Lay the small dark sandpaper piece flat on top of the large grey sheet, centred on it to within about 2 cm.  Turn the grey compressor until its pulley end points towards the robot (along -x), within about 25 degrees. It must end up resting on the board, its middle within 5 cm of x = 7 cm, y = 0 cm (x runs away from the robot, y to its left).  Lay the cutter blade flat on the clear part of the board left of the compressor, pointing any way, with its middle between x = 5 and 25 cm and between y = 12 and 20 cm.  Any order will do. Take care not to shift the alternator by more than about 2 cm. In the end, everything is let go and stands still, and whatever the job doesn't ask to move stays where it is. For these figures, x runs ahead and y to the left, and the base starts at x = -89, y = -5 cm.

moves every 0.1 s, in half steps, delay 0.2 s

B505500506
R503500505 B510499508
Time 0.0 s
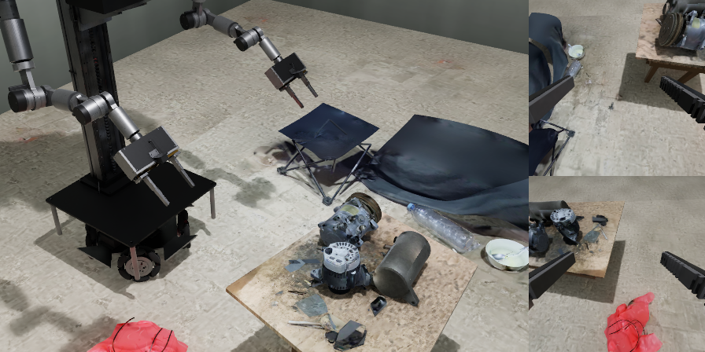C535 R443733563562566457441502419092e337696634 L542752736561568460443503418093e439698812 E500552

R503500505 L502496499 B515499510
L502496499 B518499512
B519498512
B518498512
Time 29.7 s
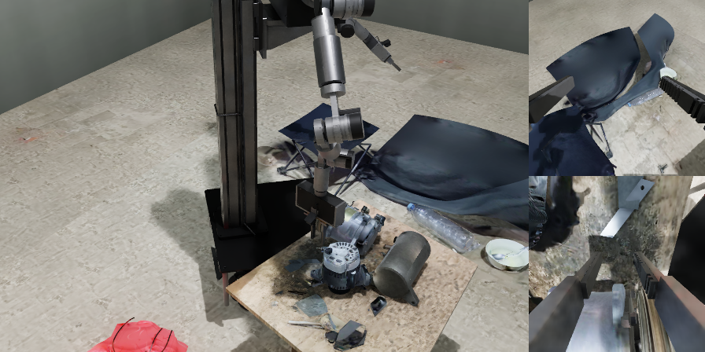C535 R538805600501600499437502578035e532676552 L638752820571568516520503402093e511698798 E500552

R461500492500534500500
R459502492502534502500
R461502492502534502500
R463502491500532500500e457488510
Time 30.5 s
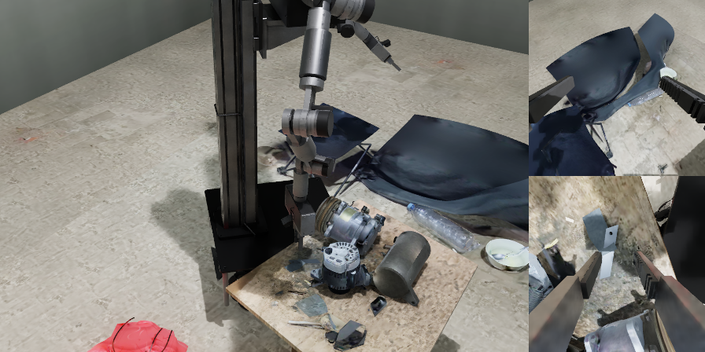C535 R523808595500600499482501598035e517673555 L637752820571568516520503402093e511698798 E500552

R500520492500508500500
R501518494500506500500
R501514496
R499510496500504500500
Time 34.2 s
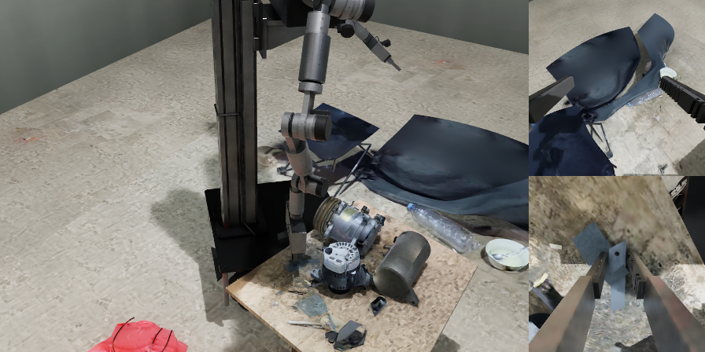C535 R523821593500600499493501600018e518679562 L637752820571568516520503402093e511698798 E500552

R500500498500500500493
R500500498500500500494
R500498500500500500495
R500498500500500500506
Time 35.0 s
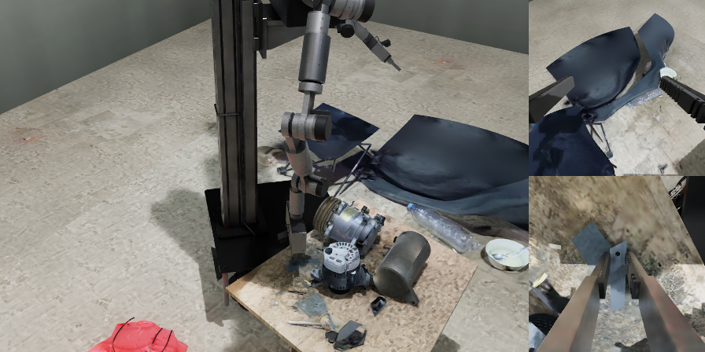C535 R523819594500600499493501600016e516677560 L637752820571568516520503402093e511698798 E500552

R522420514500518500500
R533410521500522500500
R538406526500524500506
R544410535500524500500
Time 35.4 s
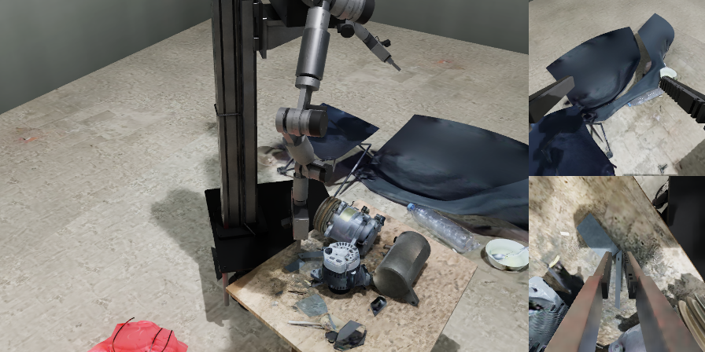C535 R529802598501600499507501600011e514671556 L637752820571568516520503402093e511698798 E500552

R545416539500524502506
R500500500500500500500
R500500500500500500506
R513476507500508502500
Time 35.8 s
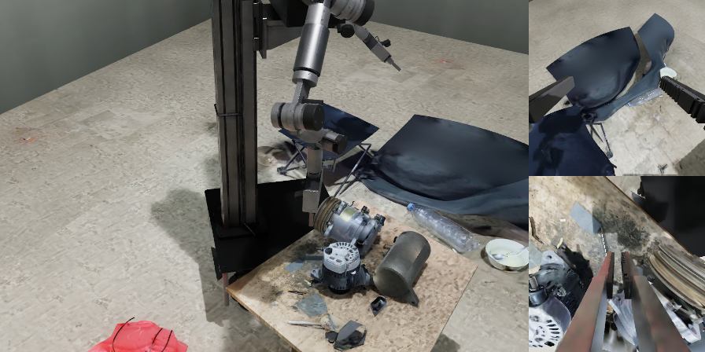C535 R535793603501600501516499599007e512668554 L637752820571568516520503402093e511698798 E500552

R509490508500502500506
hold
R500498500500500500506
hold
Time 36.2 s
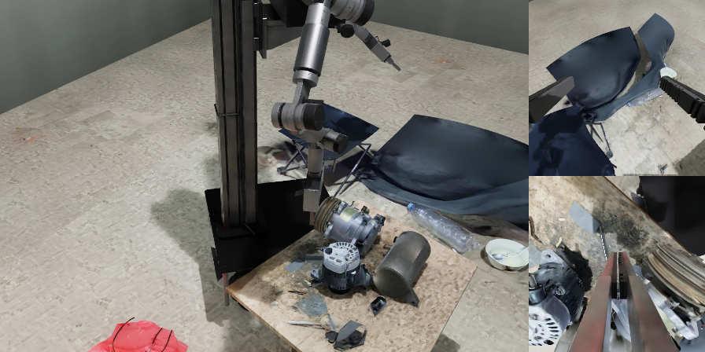C535 R536790604500600500518500598002e512668554 L637752820571568516520503402093e511698798 E500552

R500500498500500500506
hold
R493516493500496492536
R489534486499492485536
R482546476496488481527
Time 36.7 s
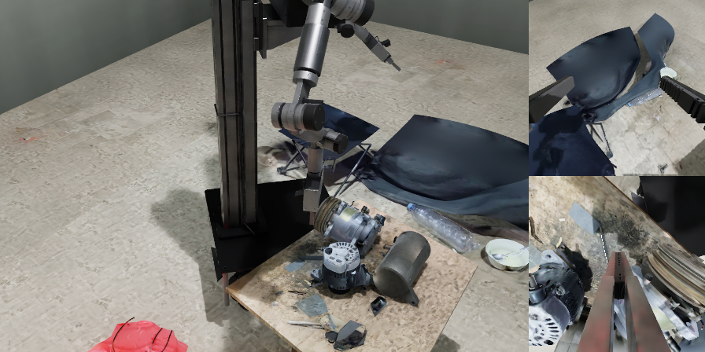C535 R535793602504600499516500599016e510668555 L637752820571568516520503402093e511698798 E500552

R481556474497486475514
R483538484499490484500
R490538490498492489500
R495552485497490485500
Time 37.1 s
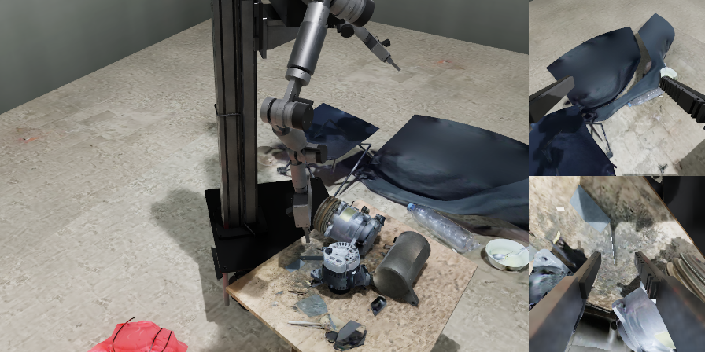C535 R531803597518598498508501600036e504668561 L637752820571568516520503402093e511698798 E500552

R494542489498492487500
R500534498501496494500
R506532499
R508528500
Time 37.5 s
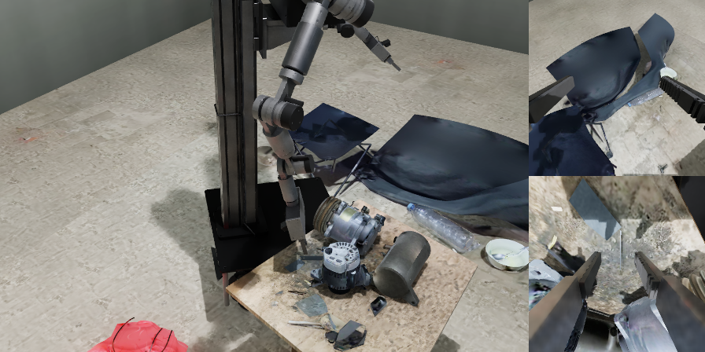C535 R531812595525597498504501600036e502672567 L637752820571568516520503402093e511698798 E500552

R508522500
R506518501
R504510501
R502506500
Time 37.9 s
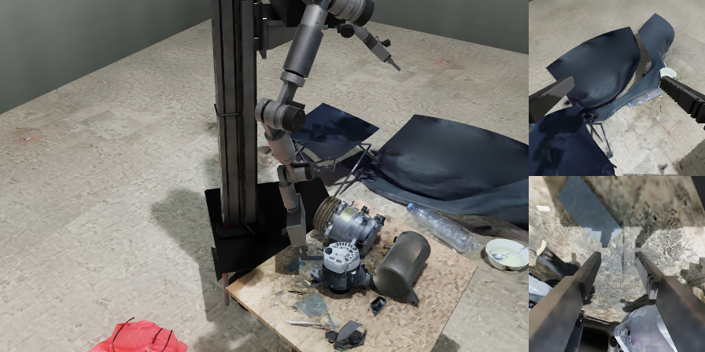C535 R532816595525597498504501600036e503675570 L637752820571568516520503402093e511698798 E500552

R502508500
R504510501
R504510501
R502508500
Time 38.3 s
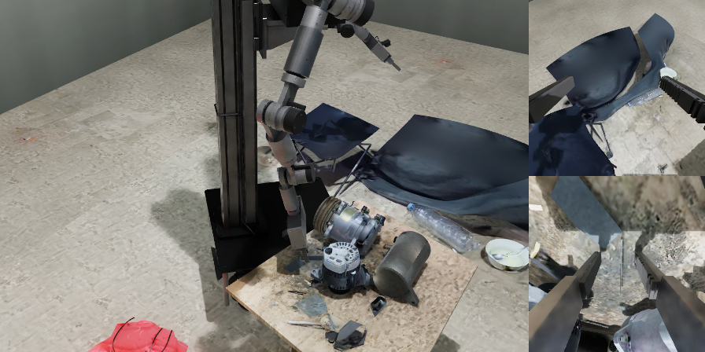C535 R533818595525597498504501600036e504676572 L637752820571568516520503402093e511698798 E500552

R502508500
R502506500
hold
hold
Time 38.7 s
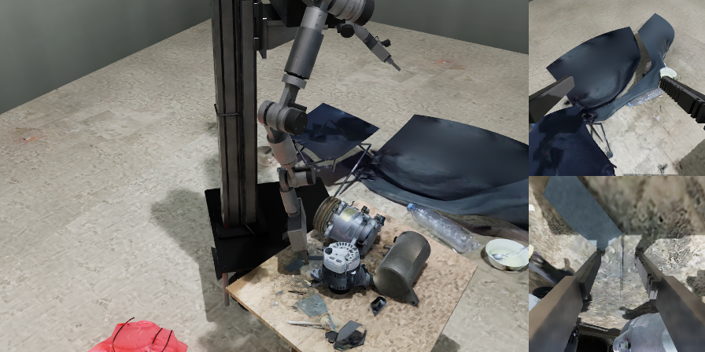C535 R533820595525597498504501600036e505677573 L637752820571568516520503402093e511698798 E500552

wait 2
R502498502500500500495
R505498505500500500495
R504500503498500500490
R500500500498500500490
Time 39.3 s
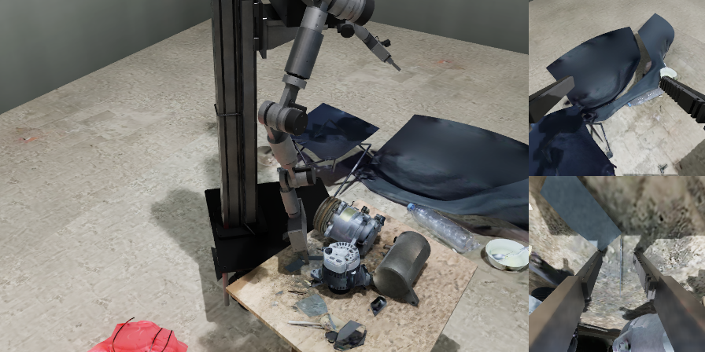C535 R533820596525597498504501600029e505678573 L637752820571568516520503402093e511698798 E500552

R500500502500500500490
R500500500500500500490
R500498500500500500490
R500498500500500500493
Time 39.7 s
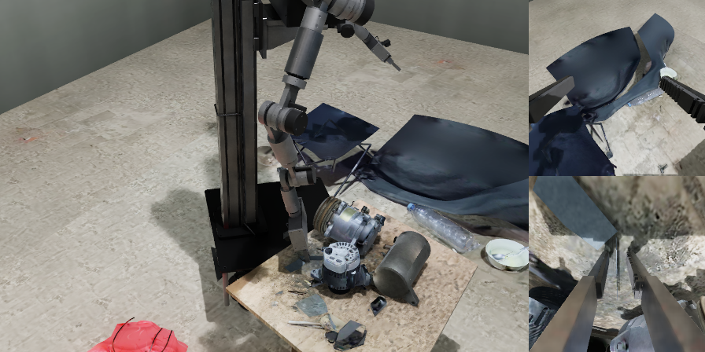C535 R534820596525597498504501600015e505678574 L637752820571568516520503402093e511698798 E500552

R500500500500500502495
R500500500500500502495
hold
hold
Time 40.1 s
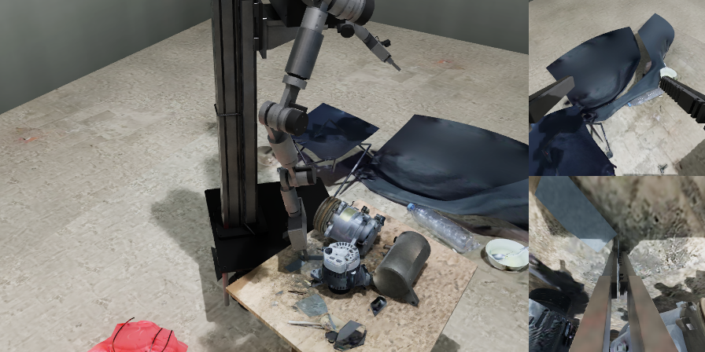C535 R533820596524597498505501600000e505678573 L637752820571568516520503402093e511698798 E500552

hold
hold
hold
hold
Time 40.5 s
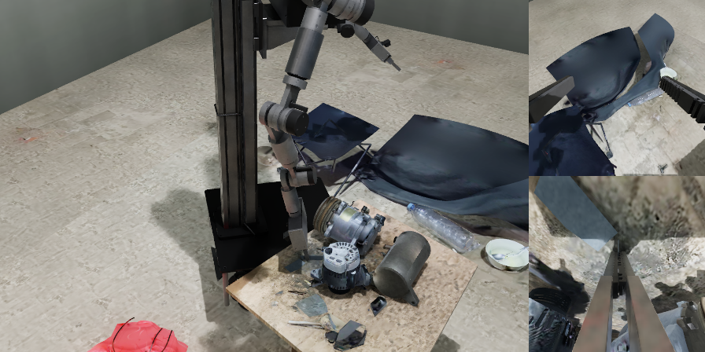C535 R533820596524597498505501600001e505678573 L637752820571568516520503402093e511698798 E500552

R500490500
R500480500
R500472498
R498466498
R498478500
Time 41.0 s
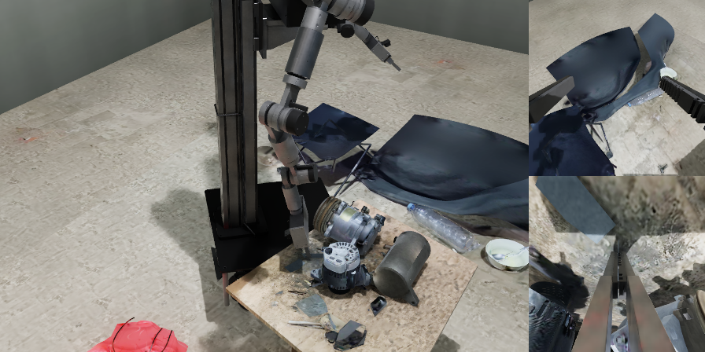C535 R535815597525597498505501600002e505676570 L637752820571568516520503402093e511698798 E500552

R498494498
hold
hold
R501472504503508496500
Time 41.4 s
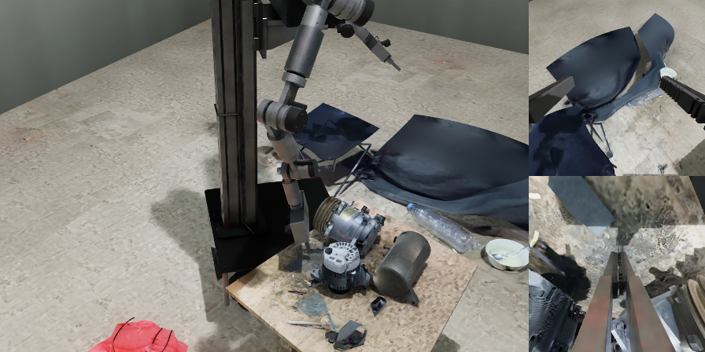C535 R535813597525597498505501600002e502672568 L637752820571568516520503402093e511698798 E500552

R503446507507518493500
R502422509510526492500
R504404511510530492500
R511406525510532492500
R520412534510534490500
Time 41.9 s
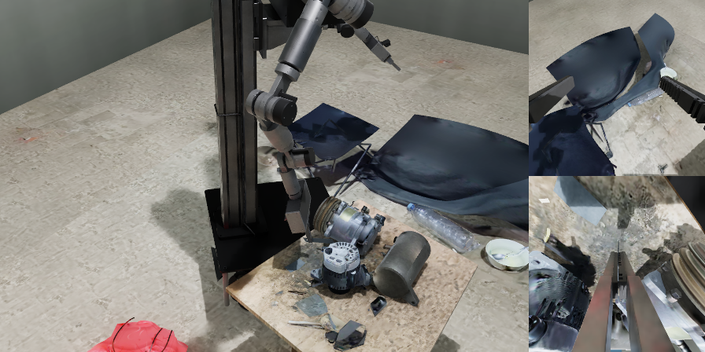C535 R536798599530595500522493597002e495664567 L637752820571568516520503402093e511698798 E500552

R531420551512534490500
R537428562512532492500e469482533
R539450559510528492500e481500537
R543468551507524493500
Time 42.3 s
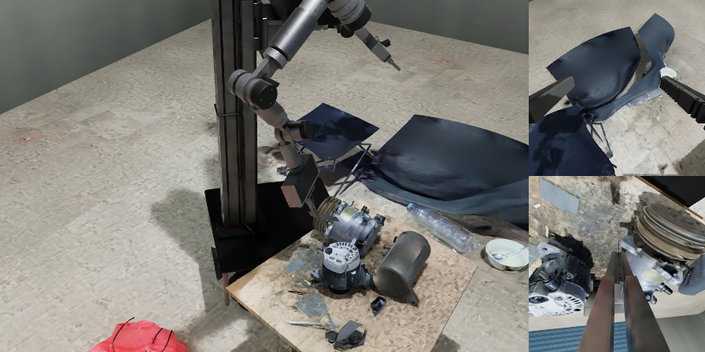C535 R544779611538592499547482587000e486656572 L637752820571568516520503402093e511698798 E500552

R539474548507522493500
R543482549507522493500
R545490552507522493500
R547494552507522493500
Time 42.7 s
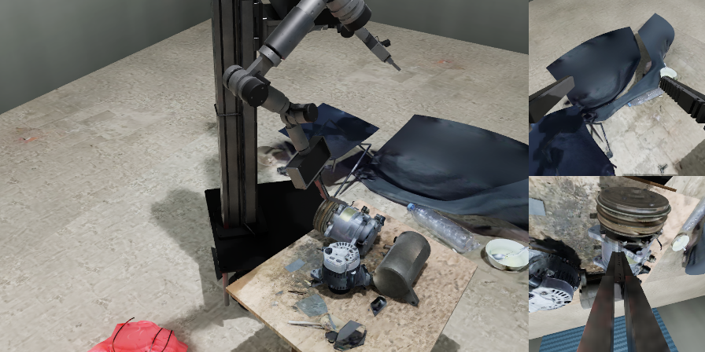C535 R550775620541591497558476578000e483658581 L637752820571568516520503402093e511698798 E500552

R528496532505514497500
R530500532505514495500
R543506541507518493500
R549506550507522493500
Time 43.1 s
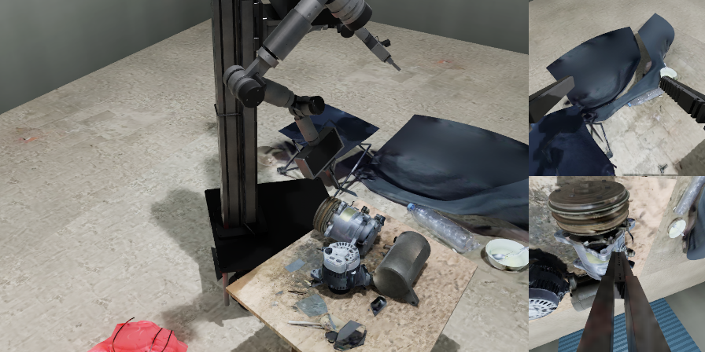C535 R558774628544589495567471568000e483663592 L637752820571568516520503402093e511698798 E500552

R531502530505514497500
R531512530505512497500e516524534
R542524537505518495500
R548524544507520493500
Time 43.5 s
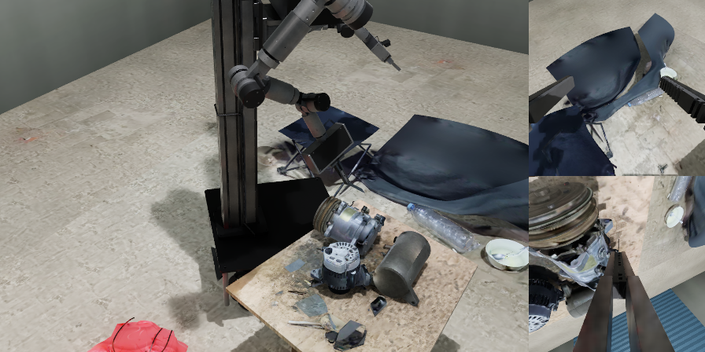C535 R566776636546588493574466558001e485668604 L637752820571568516520503402093e511698798 E500552

R527514528505512497500
R528518524505510497500
R539532532505516495500
R544538537505518495500
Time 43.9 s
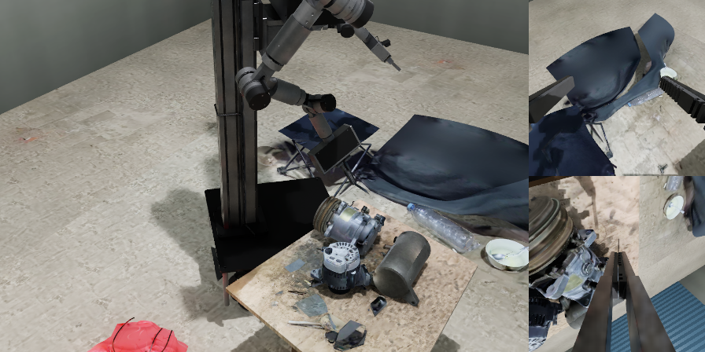C535 R574781643549587491578461548002e491674613 L637752820571568516520503402093e511698798 E500552

R530522526505510497500
R530524522505512495500
R538542526505518493500
R539546528505518495500
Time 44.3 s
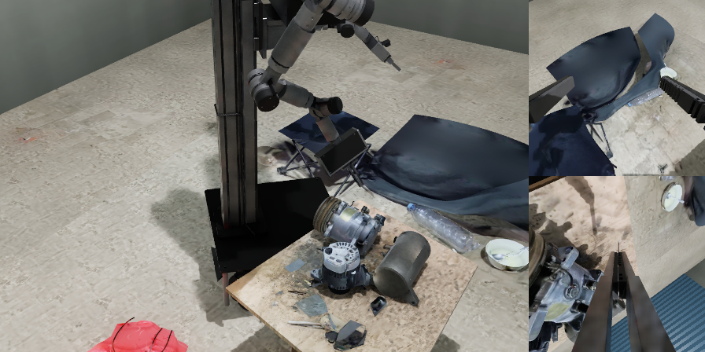C535 R581788649551585488582456537002e499680622 L637752820571568516520503402093e511698798 E500552

R537552517505516495500e564538518
R531558508505516495500e566538505
R532556504505514495500
R523552498505512495500
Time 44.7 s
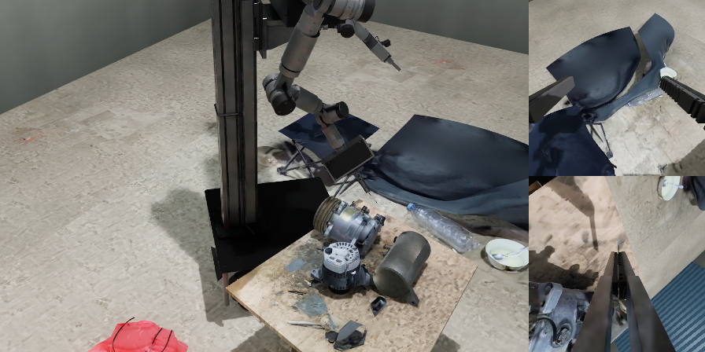C535 R590801654553584485584451521002e512687628 L637752820571568516520503402093e511698798 E500552

R518546493503510496500
R514536492501506496500
R511528496503506496500
R509524496502506498500
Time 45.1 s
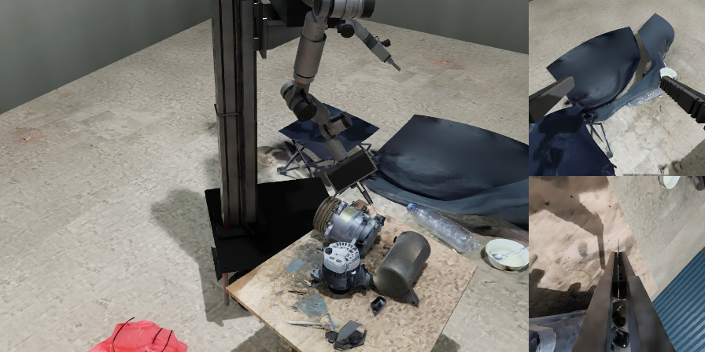C535 R593810653554583484584448514002e522691629 L637752820571568516520503402093e511698798 E500552

R509518498
R504510499
R502508498
R502510498
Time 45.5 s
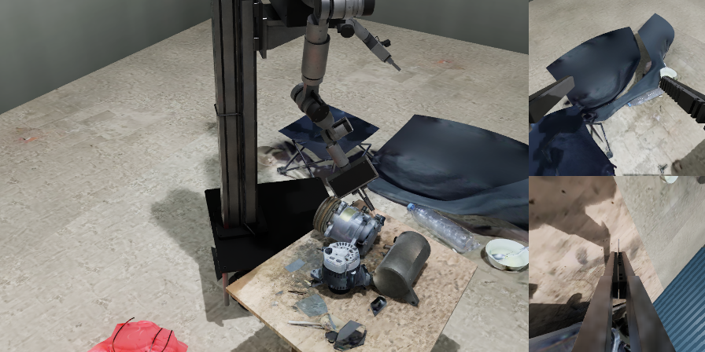C535 R594814652554582483584447512002e529693630 L637752820571568516520503402093e511698798 E500552

R502510500
R502508500
R502508500
R502508500
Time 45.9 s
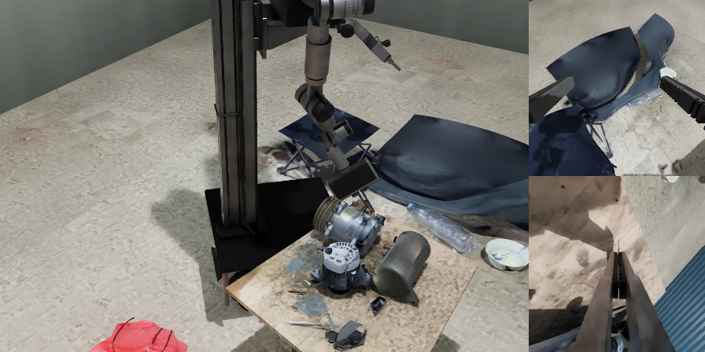C535 R594817652554582483584447512002e532694631 L637752820571568516520503402093e511698798 E500552

R502506500
hold
hold
hold
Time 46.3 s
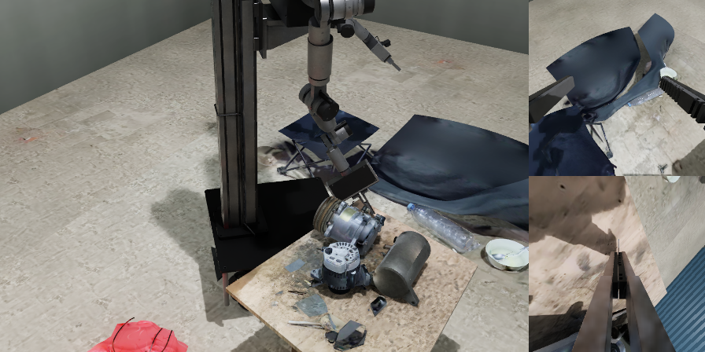C535 R594818652554582483584447512002e534694631 L637752820571568516520503402093e511698798 E500552

hold
R500500500500502500512
R500502500500502500512
R500500500500500500507
